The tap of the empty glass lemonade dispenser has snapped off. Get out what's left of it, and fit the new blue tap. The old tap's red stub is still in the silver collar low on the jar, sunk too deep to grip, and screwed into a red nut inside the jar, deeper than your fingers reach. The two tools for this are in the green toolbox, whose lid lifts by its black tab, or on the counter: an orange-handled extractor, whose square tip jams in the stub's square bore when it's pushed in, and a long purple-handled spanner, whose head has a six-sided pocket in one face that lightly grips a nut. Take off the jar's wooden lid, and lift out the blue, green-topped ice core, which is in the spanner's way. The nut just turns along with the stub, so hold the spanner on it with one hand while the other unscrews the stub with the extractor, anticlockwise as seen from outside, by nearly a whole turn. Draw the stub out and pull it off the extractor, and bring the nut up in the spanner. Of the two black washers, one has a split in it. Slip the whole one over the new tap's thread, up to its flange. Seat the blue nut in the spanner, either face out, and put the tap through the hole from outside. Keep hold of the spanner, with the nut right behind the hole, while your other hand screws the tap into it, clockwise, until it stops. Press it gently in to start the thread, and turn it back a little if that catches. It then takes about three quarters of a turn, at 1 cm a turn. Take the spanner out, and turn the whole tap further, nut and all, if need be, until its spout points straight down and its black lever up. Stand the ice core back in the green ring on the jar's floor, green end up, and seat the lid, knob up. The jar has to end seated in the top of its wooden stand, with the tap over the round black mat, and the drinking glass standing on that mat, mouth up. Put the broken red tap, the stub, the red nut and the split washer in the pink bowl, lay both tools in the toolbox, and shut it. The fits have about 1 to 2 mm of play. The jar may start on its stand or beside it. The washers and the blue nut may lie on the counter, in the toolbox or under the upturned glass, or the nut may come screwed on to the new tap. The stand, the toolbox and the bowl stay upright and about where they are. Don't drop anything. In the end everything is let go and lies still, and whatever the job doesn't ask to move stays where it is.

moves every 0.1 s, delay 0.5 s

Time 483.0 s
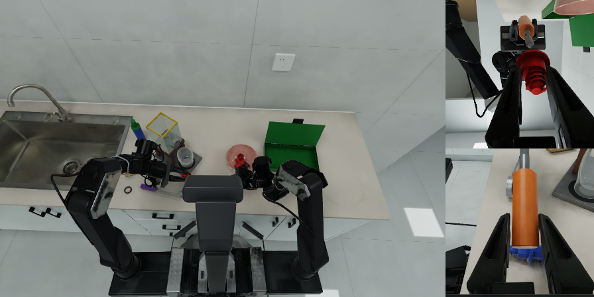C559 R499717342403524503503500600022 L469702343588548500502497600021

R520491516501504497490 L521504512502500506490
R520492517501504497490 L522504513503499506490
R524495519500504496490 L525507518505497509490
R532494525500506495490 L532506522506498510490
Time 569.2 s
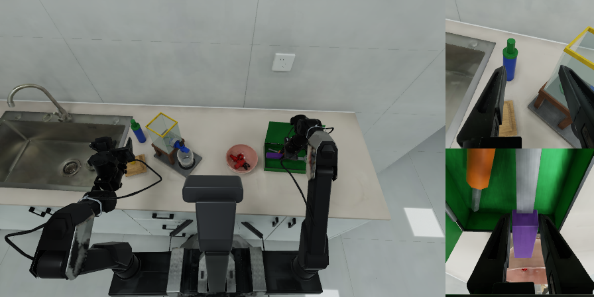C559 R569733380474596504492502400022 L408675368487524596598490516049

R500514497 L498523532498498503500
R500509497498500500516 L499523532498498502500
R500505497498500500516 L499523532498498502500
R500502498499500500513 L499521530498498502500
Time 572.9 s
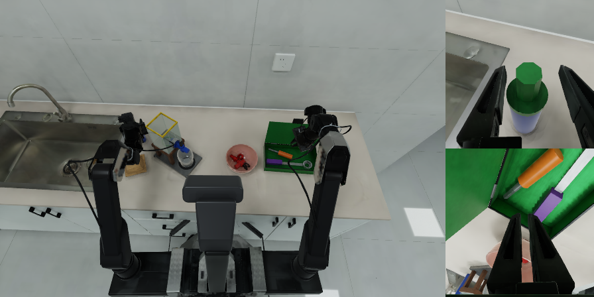C559 R579715389480594528532533411003 L400709416472529591596500529049

R511474514514489490500
R511474515514489489500
R511474514513489489500
R511476514512489488500
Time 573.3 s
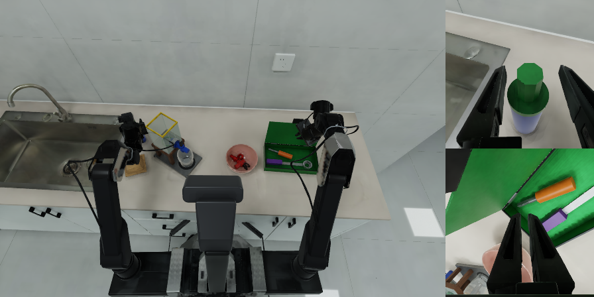C559 R583706395485589543554544428003 L399709416472529591596500529049

R511477515513490488500
R510480514512490487500
R511484513510490486500
R510493511507489485500
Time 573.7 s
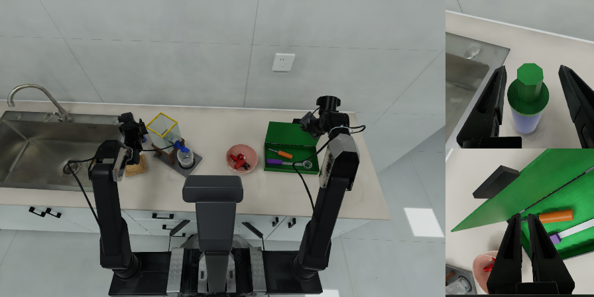C559 R587698399489583554570546445003 L399709416472529591596500529049

R510498510505489485500
R508508509502489485500
R507519508499489485500
R505529509496488486500
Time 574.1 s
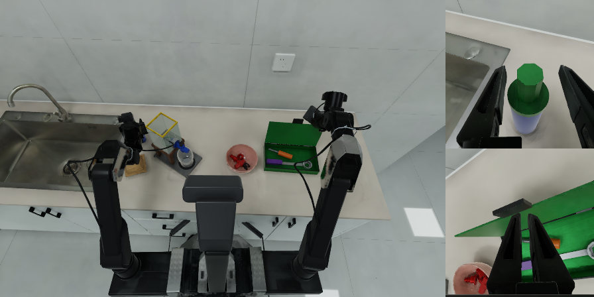C559 R591690405494575566585538464003 L399709416472529591596500529049

R504533509495488486500
R503535514496491490500
R501534519497494494500
R500527516498497496500
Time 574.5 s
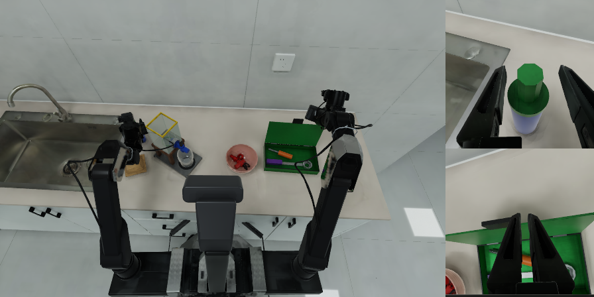C559 R595690409500572569597517483003 L399709416472529591596500530049

R499517502498499498500
R497509489498499500500
R497499474497499500500
R496496464496499500500
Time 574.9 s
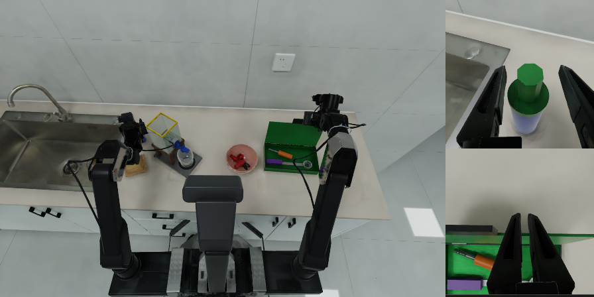C559 R597701412502576565600503494003 L399709416472529591596500530049

R496497468496499500500
R498499468496500500500
R498500465495500500500
R498503468495500501500
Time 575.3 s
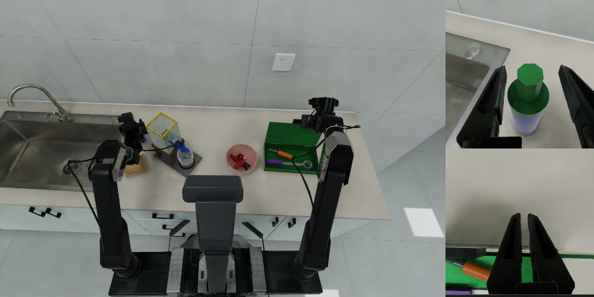C559 R598707412503577564600500495003 L399709416472529591596500529049

R499507469495500500500
R499511466495500500500
R498510470495500500500
R499514472495500500500
